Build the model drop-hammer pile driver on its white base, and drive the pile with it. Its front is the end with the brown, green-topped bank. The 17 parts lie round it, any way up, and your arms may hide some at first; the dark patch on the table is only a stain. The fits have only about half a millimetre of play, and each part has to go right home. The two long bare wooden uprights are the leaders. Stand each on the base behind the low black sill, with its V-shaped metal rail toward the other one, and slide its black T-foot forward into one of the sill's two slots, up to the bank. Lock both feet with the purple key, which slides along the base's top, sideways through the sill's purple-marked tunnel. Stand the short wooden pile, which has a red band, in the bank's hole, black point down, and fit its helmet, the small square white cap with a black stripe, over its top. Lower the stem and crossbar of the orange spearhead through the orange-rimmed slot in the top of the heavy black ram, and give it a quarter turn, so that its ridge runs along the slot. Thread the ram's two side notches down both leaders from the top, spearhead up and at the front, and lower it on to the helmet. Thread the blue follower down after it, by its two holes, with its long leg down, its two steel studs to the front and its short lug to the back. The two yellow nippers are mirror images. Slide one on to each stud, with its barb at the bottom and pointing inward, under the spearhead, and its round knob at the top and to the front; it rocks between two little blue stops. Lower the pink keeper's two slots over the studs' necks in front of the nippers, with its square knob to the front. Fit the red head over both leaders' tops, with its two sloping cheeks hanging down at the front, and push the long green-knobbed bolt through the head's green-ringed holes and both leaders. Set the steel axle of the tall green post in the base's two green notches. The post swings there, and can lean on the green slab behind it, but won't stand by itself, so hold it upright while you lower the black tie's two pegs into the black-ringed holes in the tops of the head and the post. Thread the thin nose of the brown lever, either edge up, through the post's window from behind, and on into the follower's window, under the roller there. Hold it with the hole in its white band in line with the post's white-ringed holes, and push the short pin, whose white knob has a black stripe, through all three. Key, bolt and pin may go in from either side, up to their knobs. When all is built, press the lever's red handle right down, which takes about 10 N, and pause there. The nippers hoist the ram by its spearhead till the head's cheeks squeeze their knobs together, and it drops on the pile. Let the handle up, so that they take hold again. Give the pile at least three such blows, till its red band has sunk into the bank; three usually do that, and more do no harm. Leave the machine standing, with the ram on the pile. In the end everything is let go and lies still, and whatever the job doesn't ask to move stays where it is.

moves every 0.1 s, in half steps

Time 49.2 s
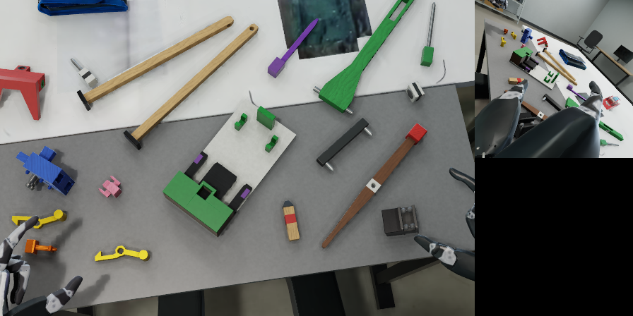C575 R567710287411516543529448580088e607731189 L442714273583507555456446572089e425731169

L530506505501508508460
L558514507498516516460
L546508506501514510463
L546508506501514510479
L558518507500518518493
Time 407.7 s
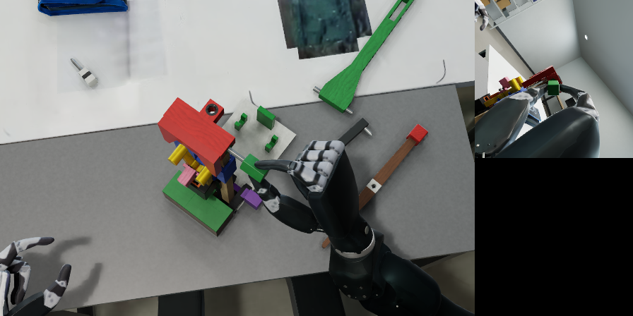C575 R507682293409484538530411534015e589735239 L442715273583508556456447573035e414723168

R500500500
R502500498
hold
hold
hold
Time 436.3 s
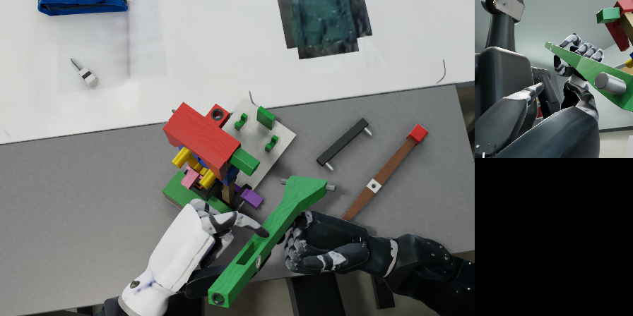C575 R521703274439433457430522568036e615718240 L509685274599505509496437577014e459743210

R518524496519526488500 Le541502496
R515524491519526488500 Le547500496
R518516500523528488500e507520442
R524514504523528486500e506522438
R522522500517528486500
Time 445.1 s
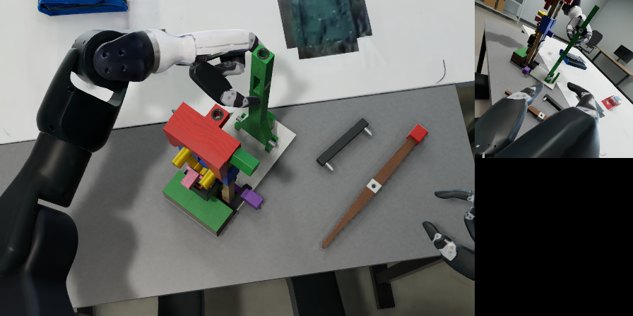C575 R566710287411515543530449581036e609730189 L509703327569549446562499578014e441686274

L502504504500498500490
L504506502
L502512500
L500516498
L500518498
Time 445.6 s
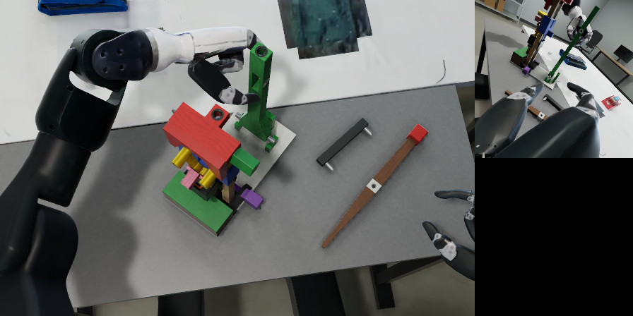C575 R566710287411515543530449581036e609730189 L509704327569549447562498579014e442686274

L502522498
L502520498
L500522498
L500522498
L500522498
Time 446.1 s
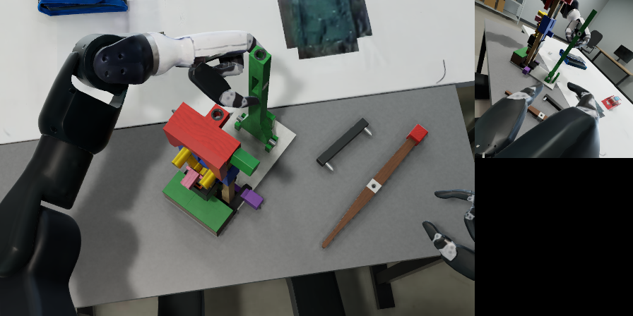C575 R566710287411515543530449581036e609730189 L509706327570548447562498579014e442687273

L502516498
L502512498
L502510498
L500508498
L500508498
L500508498
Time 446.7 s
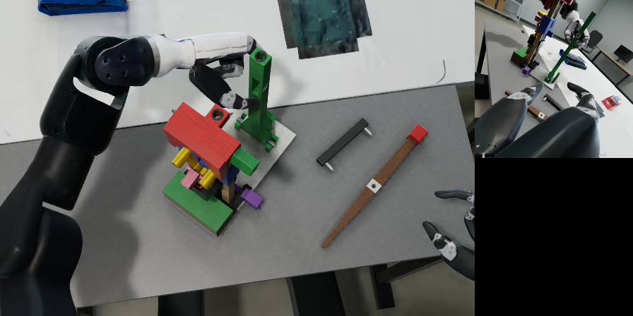C575 R566710287411515543530449581036e609730189 L509708327570548447561498579014e442688273

L500506498
L500504498
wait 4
L500500498502500500490
hold
hold
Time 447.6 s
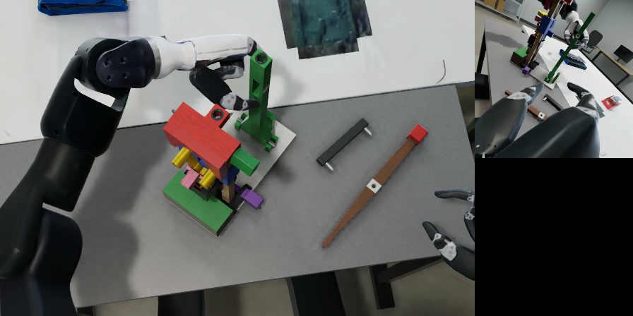C575 R566710287411515543530449581036e609730189 L509708327570548447561498579015e442688273

hold
hold
hold
R479512512499490494487
R456526524497480488487
R446530535496476484494
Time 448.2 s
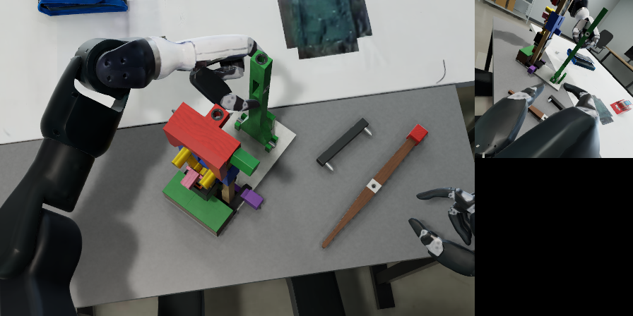C575 R561714289409521535520450584028e609730194 L509708327570548447561498579015e442688273

R448526539498476482500
R456520536500480484500
R456520536500480482500
R452526538500478478500
R465518531500484484500
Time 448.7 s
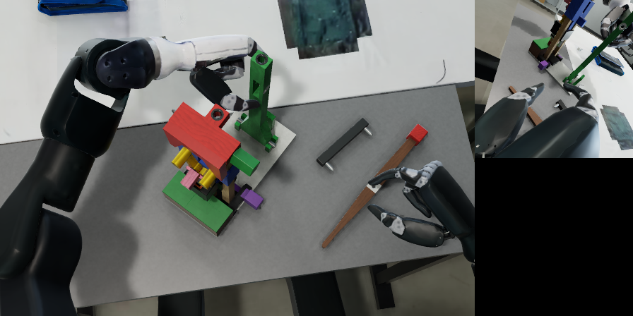C575 R548722296408536516496451587028e611730211 L509708327570548447561498579015e442688273

R467516533500482482500
R459528534498478474500
R458532540499476468500
R464524545501476468500
R474522546501478466500
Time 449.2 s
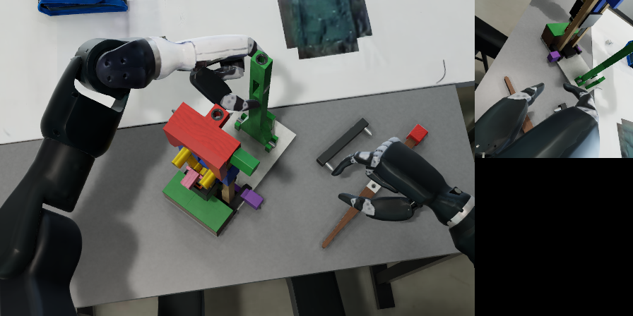C575 R539731301416555499471458586028e611728226 L509708327570548447561498579015e442688273

R480518546501480466500
R487516549503482466500
R493516550501484464500
R501510550501486464500e502446583
R507506551503488464500e500442580
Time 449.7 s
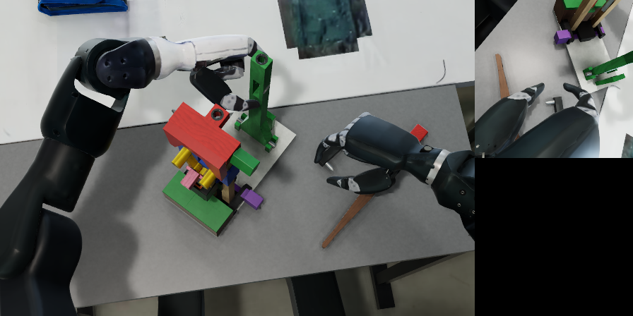C575 R535740310441579483444474579028e609719247 L509708327570548447561498579015e442688273

R523502558506490460500
R529498559504492460500
R533490559504494462500
R533488555503496466500
R524484542504498478500
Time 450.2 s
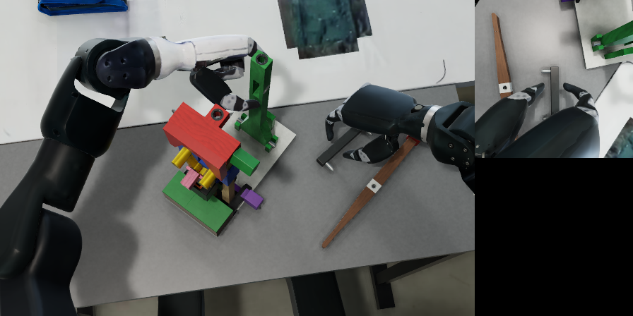C575 R542742321469593481434493575028e608708261 L509708327570549447561498579015e442688273

R517494532504498482500
R516508524502498482500e498466526
R514512519502498484500e500468524
R510504517503500492500
R507502513
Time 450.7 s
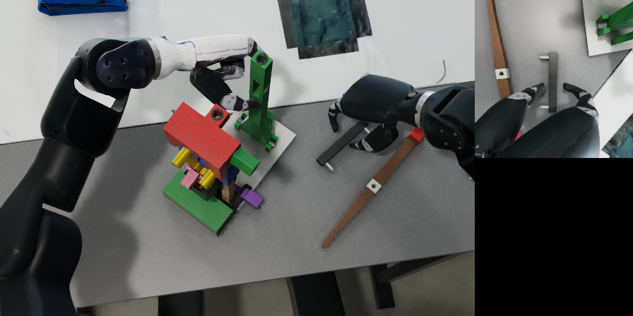C575 R544744325481596481432501573028e607702266 L509708327570549447561498579015e442688273

R504510504
R502516498
R500518496
R498518496e504494500
R498514496e504492502
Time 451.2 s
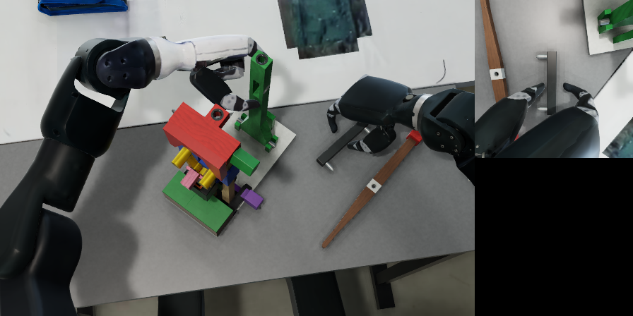C575 R544748324481596481432501573028e607702266 L509708327570549447561498579015e442688273

R504502500
R507492507
R506496505
R504498502
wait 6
R500506500
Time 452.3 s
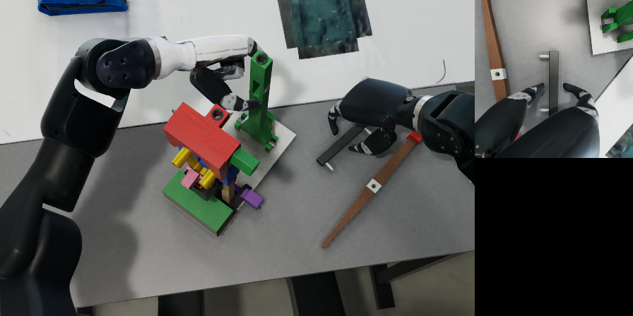C575 R544748324481596481432501573028e607702266 L509708327570549447561498579015e442688273

R500512502
R500514500
R496516498
R494518495
R494514495e502494502
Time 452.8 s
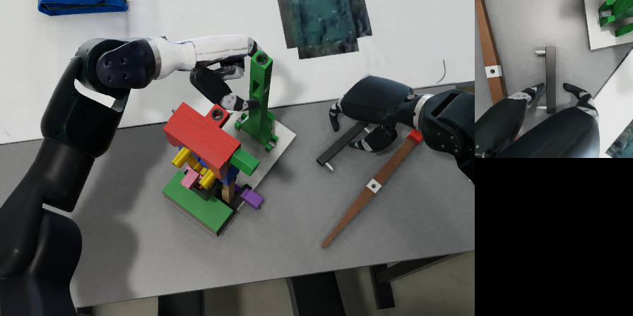C575 R544750326480596482433500574027e607702266 L509708327570549447561498579015e442688273

R495512493e504492502
hold
hold
hold
hold
R502498500502502498500
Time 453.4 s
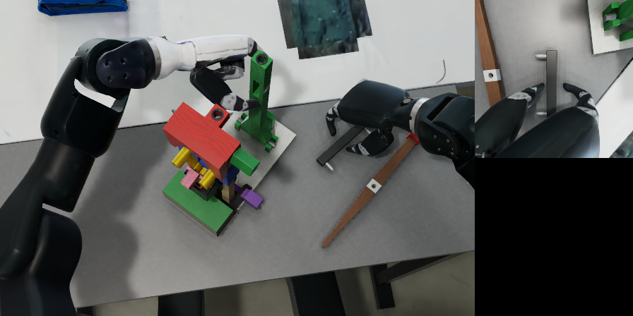C575 R544751325481596482433501574027e607701266 L509708327570549447561498579015e442688273

R504496500
R502498500502500500476
R502500500500500500476
R500502498500498500491
R500502498500498500491
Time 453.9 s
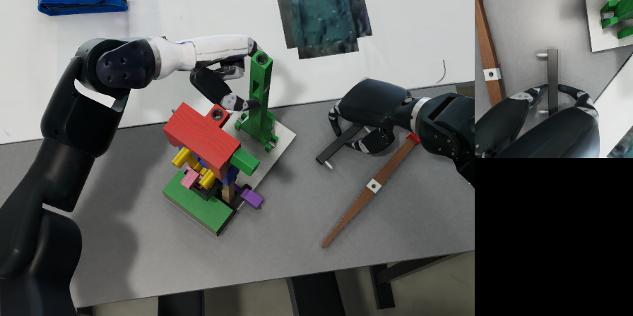C575 R544750325481597483433500574014e607701266 L509708327570549447561498579015e442688273

R500502498500498500491
hold
hold
hold
hold
R496480500
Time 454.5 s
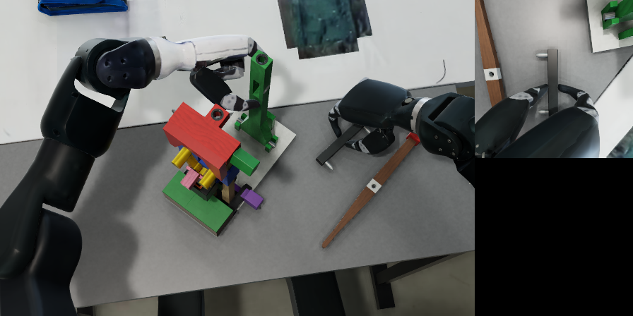C575 R544750325481597482432500574014e607701266 L509708327570549447561498579015e442688273

R494458501
R484430519511502507491
R476410538525504514491
R474414544530504519491
R474424544532504519491
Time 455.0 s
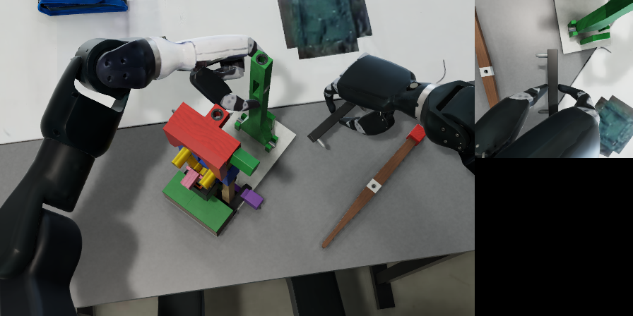C575 R539734331471596497435482574014e609698267 L509708327570549447561498579015e442688273

R472432540530504521491
R469436533528502521491
R469434529528500521491e500496502
R468432525530500523491e500494502
R474426522530500521491
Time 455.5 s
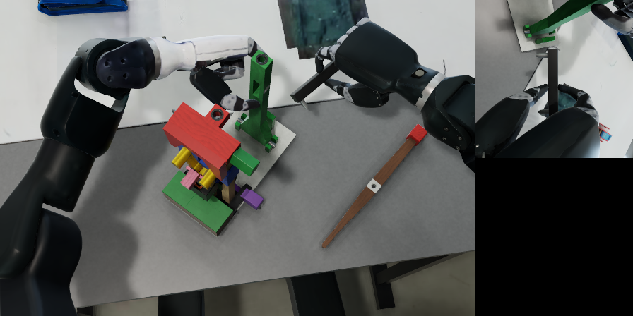C575 R533719339455587520442454567014e609698267 L509708327570549447561498579015e442688273

R478422520530500521491
R482416518532500523491
R481418512530500523491
R480422504530498523491
R480422500530498523491
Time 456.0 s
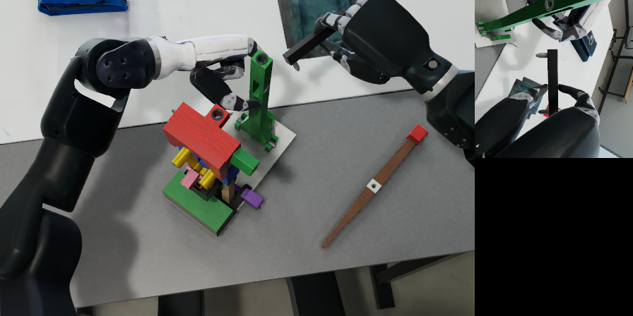C575 R529696344439565545455425549014e608699267 L509708327570549447561498579015e442688273

R484424495528496523491e502496502
R485422491528496523491e502492504
R489420487528496521491
R493412485530496521491
R488420475530494523491
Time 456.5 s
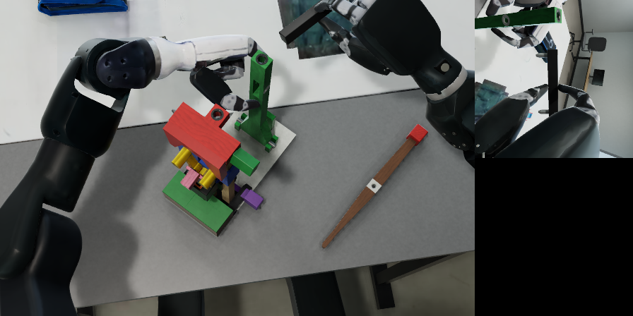C575 R527677342427539556471408526014e607699268 L509708327570549447561498579015e442688273

R481428468528492525491
R460452456522486524491
R447474449516482522491e475514508
R452488457511484515491e483506508
R454492459507486515491
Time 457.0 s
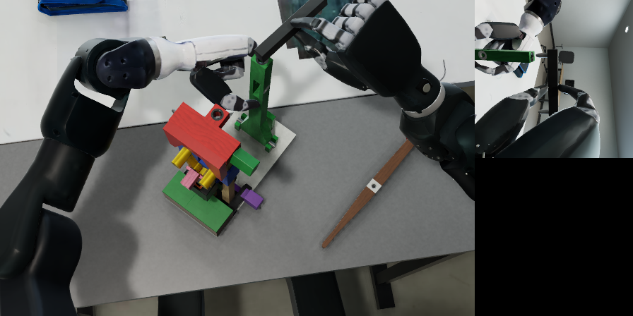C575 R518668332416517552485402508014e603702269 L509708327570549447561498579015e442688273

R450488457508486517491
R440496450506484517491
R459500468503488512491e479506508
R467504471501488510491e485502507
R472500473503492510491
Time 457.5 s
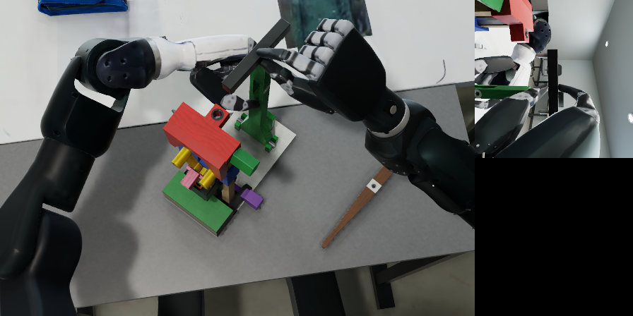C575 R508668323410506543495400503014e598705270 L509708327570549447561498579015e442688273

R474494473503492510491
R472502475501492508491
R478502478501492508491e491498507
R485504485499494506491e499490508
R494504497
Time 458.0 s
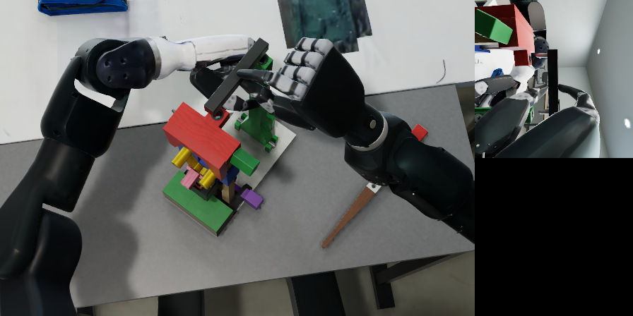C575 R503669317407501537500400502014e595707270 L509708327570549447561498579015e442688273

R502500504
R502508502
R500514500
R498516500
R498514502e506490505
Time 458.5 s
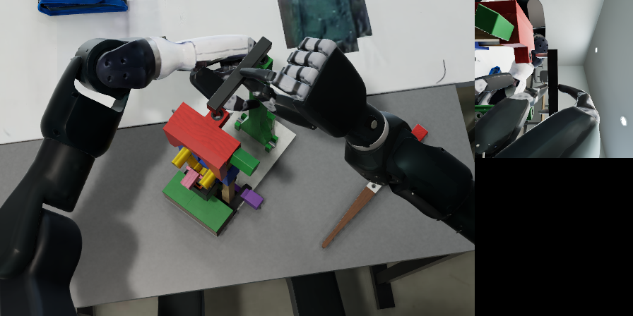C575 R503671318407499538501400501014e595707270 L509708327570549447561498579015e442688273

R498508500e505488507
R502498502
R504496504
R502496504
R502496504
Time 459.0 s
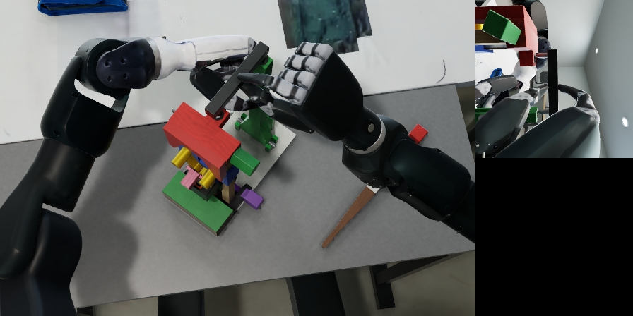C575 R503671317407499537501400501014e595706271 L509708327570549447561498579015e442688273

hold
hold
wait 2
R502500502502500500491
R503498506504500502491
R504504504
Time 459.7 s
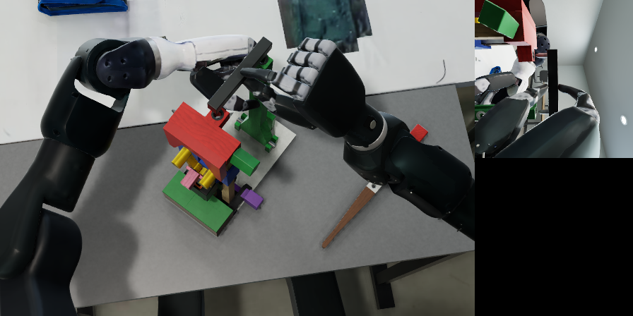C575 R504671319408498538502400500014e595705271 L509708327570549447561498579015e442688273

R500512498
R498514496e504494502
R496514496e504492502
R498514500
R500500500
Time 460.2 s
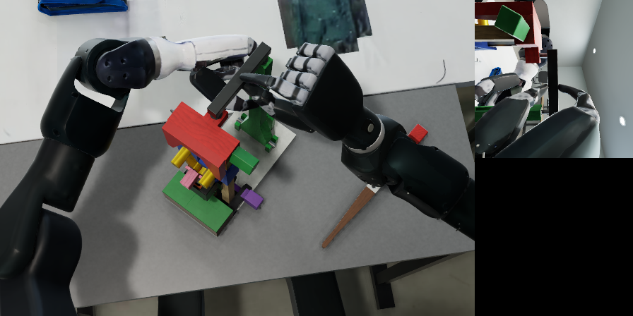C575 R504673318407497537503400499014e595705271 L509708327570549447561498579015e442688273

hold
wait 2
R500498502
R498494504500498500491
R498498504
R498504504
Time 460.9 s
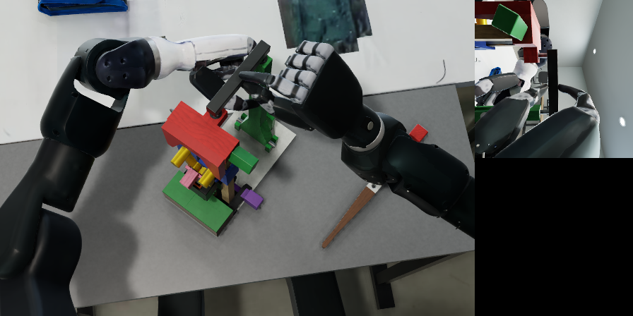C575 R503673318407498537502400499014e595704272 L509708327570549447561498579015e442688273

R500510502
R500512502500502500491
R500516504
R500518504498504500491
R500522504
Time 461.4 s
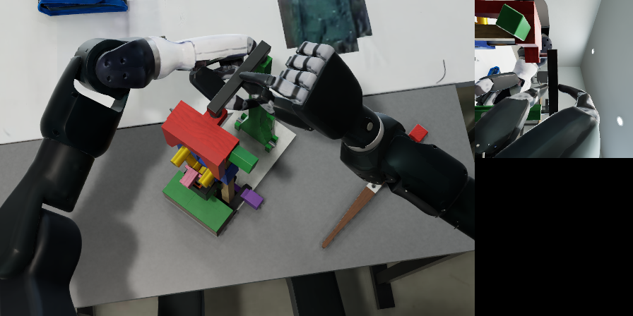C575 R504674318407496538503400498014e595705272 L509708327570549448561498579015e442688273

R500526502
R500500500500500500491
R500500500
hold
hold
R500502498500500500523
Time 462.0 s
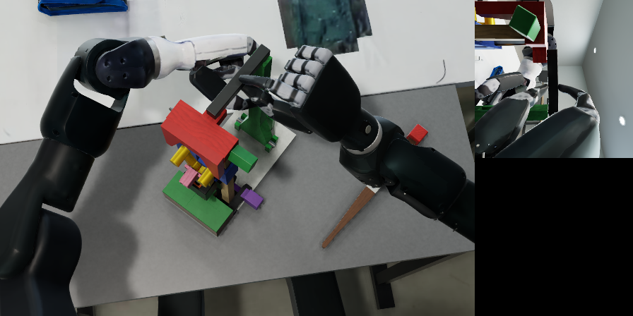C575 R503676319408498538502400499014e595705271 L509708327570549448561497579015e442688273

R500502498500500500523
R498502498500500500515
R498500498500500500505
hold
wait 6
L500500500502500500523
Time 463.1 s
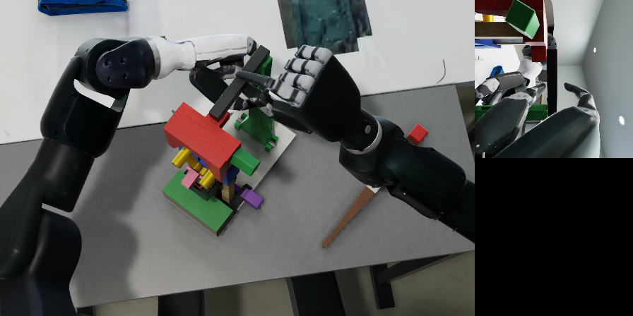C575 R503676319408498538502400499028e595705271 L509708327570549448561497579015e442688273

L500500500502500500523
L500500500500500500515
L502498502500500500505
hold
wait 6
R519498494498500498500 L483492510
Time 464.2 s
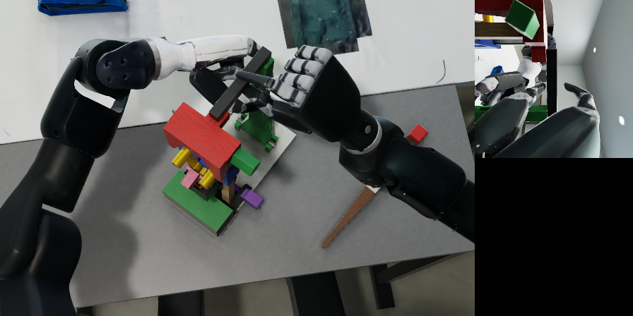C575 R503676318408498538502400499028e596705271 L509709327569549447562498579029e442689273

R536496485499500494500 L466484521500498498500
R538516481500504482500 L464492521499492492500
R532536483501506470500 L469502513499488486500
R523548486502506462505 L470520503500486484500
R519550490502508460505 L466538497498484482500
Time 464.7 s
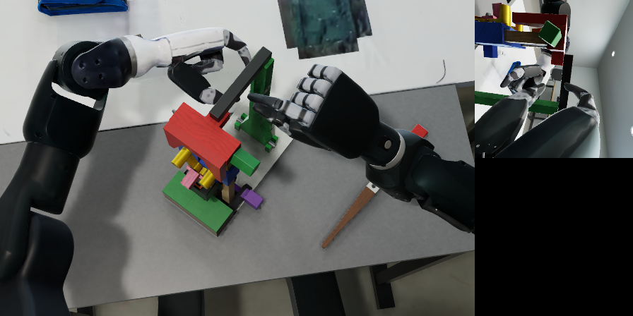C575 R508682314410517540482402500030e606701267 L502709331576544453556493583029e438691271

R520550496502510462500 L457548490498478478500
R520550496502510462500 L445556487498470476500
R524548498501510464500 L434560480496468476500
R528544499503510466500 L428560477496468480500
R524528500504508476500 L446544481497478486500
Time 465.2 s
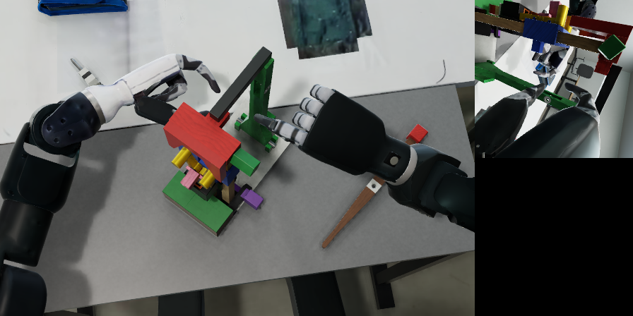C575 R511694312421541546455411502030e613696265 L492718329591531471535483592029e428706258

R524526502502508478500 L444536481497478490500
R526532502502510474500 L438530480501474488500
R526528502502508476500 L442528480501476488500e476546435
R528526505502508478500 L436536474499476492500e477546429
R531532507500512476500 L432534472499474492500
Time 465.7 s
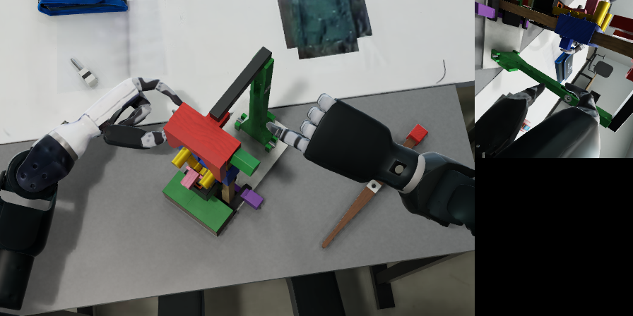C575 R517703313436556552437422506030e618692263 L477724325597521491514478597029e421717243

R530534505500512476500 L432532472501474494500
R529532507498512478500 L433530460503474494500
R531534509498512476500 L441524446507474493500
R529532509498512478500 L447524443507476495500
R529530509498512480500 L452520437506478497500
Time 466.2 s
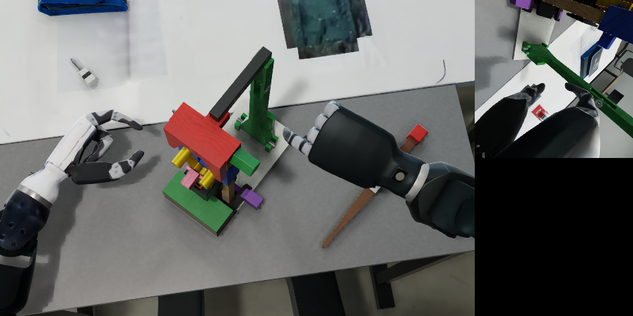C575 R523713314454569556424436515030e621689262 L464728316598516513492472596029e415724224

R529532511496512480500 L454508431510478497500
R531534511496512480500e505508490 L455504427512478497500e500530396
R533530509496514480500e505512488 L457504426510478497500e506526394
R532538503494514481500 L457498426508478497500
R532546497492512479500 L461494424510480497500
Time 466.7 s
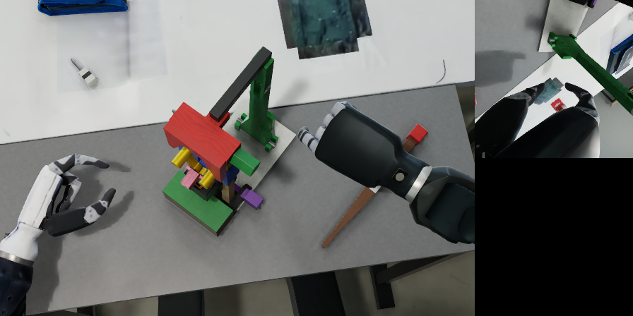C575 R531721316474577557417452527030e622690260 L454726300594511532474462589029e414729202

R520524502495508487500 L474500451506488499500
R522516502497508490500 L474496451504488500500
R532522505495512485500e503516488 L471482443508484503500
R540528506494516481500e503520486 L464480430510480503500e514500411
R522524496495508487500 L476496452504488502500e516504439
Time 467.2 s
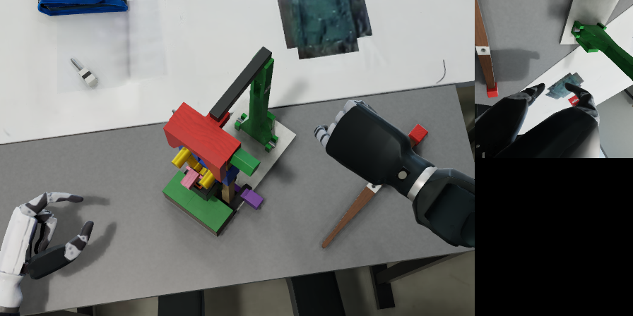C575 R538726318490582557415463538030e622691259 L447722288589510544465455582029e415729186

R521530490493508487500 L478490454504488500500
R535528495494512483500 L479476444508484503500
R538528498494514481500 L478474440508484503500
R547530494492518479500e501520486 L481482442506486503500
R559532493490522475500e500526484 L483480448506488505500
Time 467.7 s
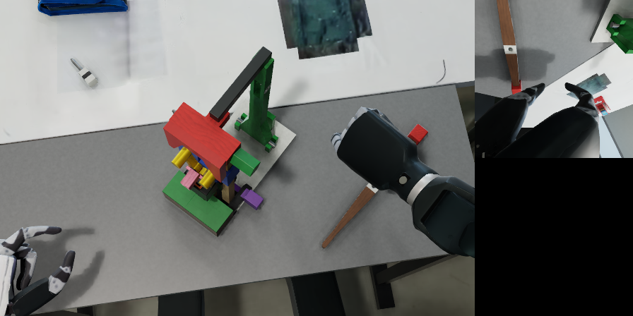C575 R548732317511585552417480551030e622693258 L443716277584508554457448574029e418728173

R560542486488520477500 L491486465504492502500
R552544479488516479500 L496498484
R539528488491514485500 L498500496
R533520495495510489500e498524484
R530520499497508490500e498530482
